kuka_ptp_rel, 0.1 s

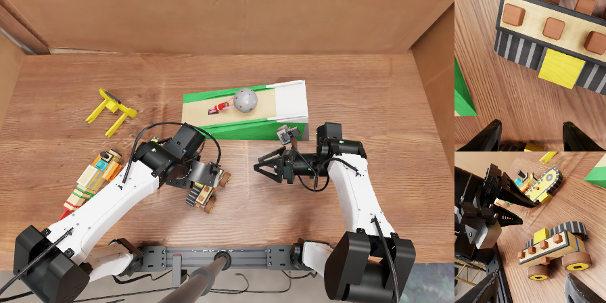R joints -8 83 54 -67 -69 -45, 241 -123 194, 12 92 -37, 60 -37 -71, 43. L joints -37 86 64 -56 -1 68, 246 74 123, 18 -12 -98, -95 24 -21, 43. Camera 53 -33 850, 33 0 -95, -1 -100 0

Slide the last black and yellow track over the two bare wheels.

R: PTP_REL {A1 -0.05, A2 0.03, A3 0.02, A4 -0.13, A5 0.00, A6 -0.18}
R: GRIP(44.3)
L: PTP_REL {A1 0.87, A2 -2.11, A3 -2.51, A4 2.32, A5 -0.61, A6 -2.17}
L: GRIP(46.4)
